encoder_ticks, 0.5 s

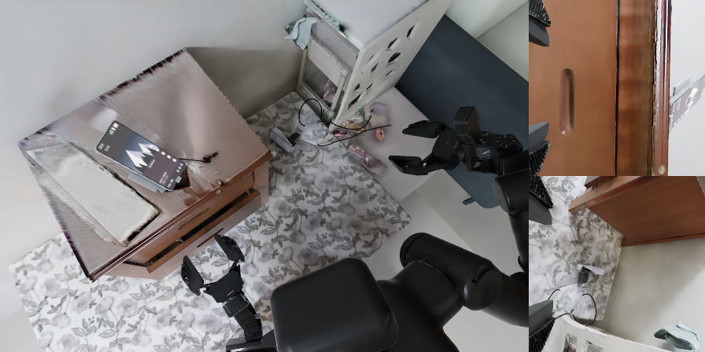R joints 49 -29 -86 -147 -49 64 54, 260 -438 412, 73 32 -61, 38 -92 -3, 82. L joints 41 18 -23 -140 -7 -1 28, 359 135 352, 100 2 3, 2 -100 0, 82. Camera 176 53 1167, 27 -19 -94, -59 -81 0
2603,1715,1074,375,1487,2777,2665,82,2519,2248,1781,451,1971,2041,2369,82

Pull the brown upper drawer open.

2603,1715,1074,375,1487,2777,2665,7,2441,2267,1776,474,2014,2078,2393,7
